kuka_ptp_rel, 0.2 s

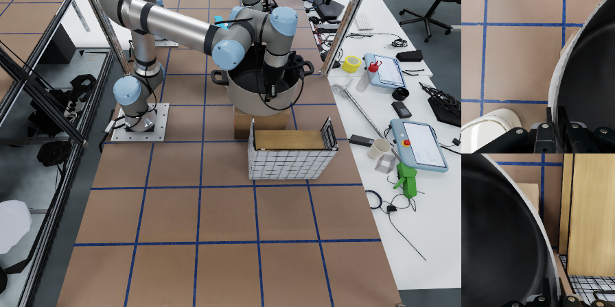R joints 65 -77 81 -94 -90 -27, 588 -497 308, -1 1 -100, 3 -100 -1, 9. L joints -129 -130 -44 -85 99 -40, 581 -203 308, 24 0 -97, 3 -100 0, 9. Camera 425 -1147 985, 2 51 -86, 100 -2 1

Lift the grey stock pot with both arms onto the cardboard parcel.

R: GRIP(30.0)
L: PTP_REL {A1 -0.13, A2 -0.21, A3 0.31, A4 -0.27, A5 0.40, A6 -0.07}
L: GRIP(29.7)
